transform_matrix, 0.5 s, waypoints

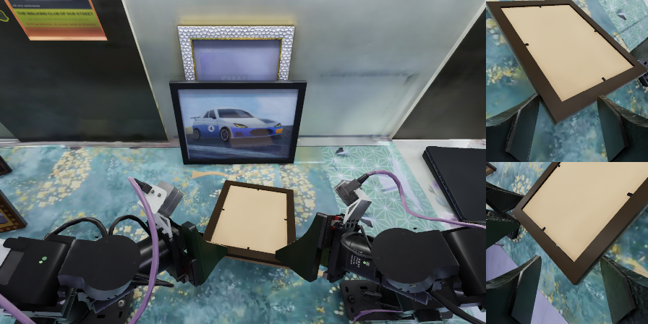R 65 -102 114, 55 70 -47, 31 -68 -66, 67. L 85 53 108, 62 -70 -35, -56 -71 44, 66. Camera -79 -3 548, 63 -2 -78, -2 -100 1
right matrix: 0.779 0.308 0.546 0.065 -0.216 -0.685 0.696 -0.102 0.588 -0.660 -0.467 0.114; gripper: 0.067
left matrix: 0.555 -0.556 0.619 0.085 0.074 -0.708 -0.702 0.053 0.828 0.436 -0.352 0.108; gripper: 0.066

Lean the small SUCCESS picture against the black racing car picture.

right matrix: 0.874 0.254 0.414 0.079 -0.213 -0.565 0.797 -0.088 0.437 -0.785 -0.439 0.189; gripper: 0.066
left matrix: 0.733 -0.513 0.446 0.092 0.059 -0.605 -0.794 0.032 0.677 0.609 -0.413 0.173
